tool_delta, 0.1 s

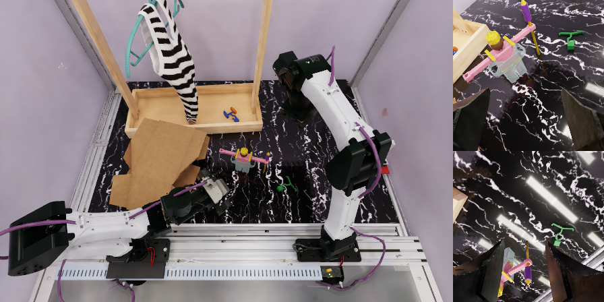R 214 639 488, 33 91 25, 65 -3 -76, 49. L -14 711 299, 79 15 60, 55 26 -79, 88. Camera 853, -1 86 51, 100 2 0

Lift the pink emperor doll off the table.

R463483490506492488501 L500500500
